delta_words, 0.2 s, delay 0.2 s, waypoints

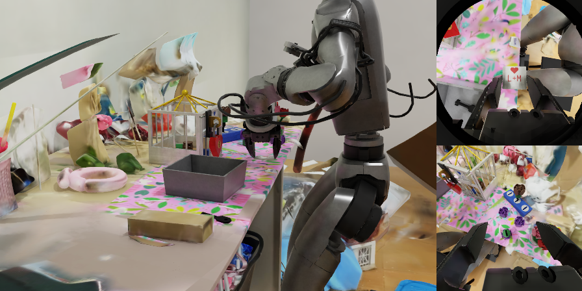R 178 207 1512, -80 60 -8, -9 2 100, 82. L 100 303 1138, 13 86 50, 98 -3 -21, 41. Camera 368, 0 24 97, 100 0 0

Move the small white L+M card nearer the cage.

R right 0 L left 8 down 13 away 43 tipaway 4 cw 31 tipright 2 close 6
